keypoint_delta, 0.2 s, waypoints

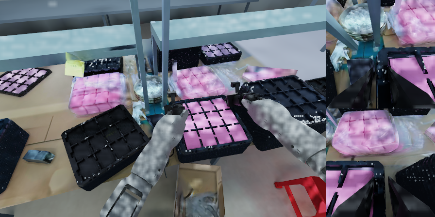R 408 666 637, -11 70 71, 99 -1 16, 35. L 47 676 569, -11 70 70, 99 -1 16, 36. Base. Head 0 50. Camera 809, 0 76 65, 100 0 0

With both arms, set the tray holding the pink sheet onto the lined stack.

R499500500490500497503501500 L500498499506500501495500499 B500500500
